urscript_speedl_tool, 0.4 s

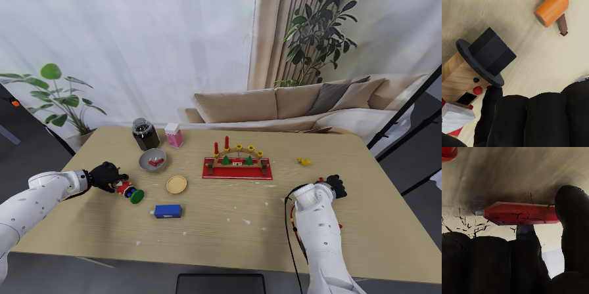R 466 697 396, 5 64 77, -100 0 7, 33, tips 7 -126 205, 17 -161 195, -4 -128 129, 4 -129 100, 23 -132 101. L -483 675 401, -2 100 0, 49 1 87, 51, tips -29 127 200, -14 188 194, -21 138 96, -6 135 87, 10 128 81. Camera 708, -1 74 68, 100 1 0

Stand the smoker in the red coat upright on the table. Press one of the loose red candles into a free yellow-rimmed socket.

speedl(in_tool([0.000, 0.001, 0.002, -0.02, 0.00, 0.01]), a=5) # right
rq_move(205) # right
set_thumb([0.010, -0.014, -0.008]) # right
set_index([0.006, 0.018, -0.012]) # right
set_middle([0.000, 0.000, 0.000]) # right
set_ring([0.000, 0.000, 0.000]) # right
set_little([0.000, 0.000, 0.000]) # right
speedl(in_tool([0.000, -0.001, 0.005, 0.00, 0.01, 0.00]), a=5) # left
rq_move(255) # left
set_thumb([0.028, 0.026, -0.008]) # left
set_index([0.020, -0.032, -0.013]) # left
set_middle([0.000, 0.000, 0.000]) # left
set_ring([0.000, 0.000, 0.000]) # left
set_little([0.000, 0.000, 0.000]) # left
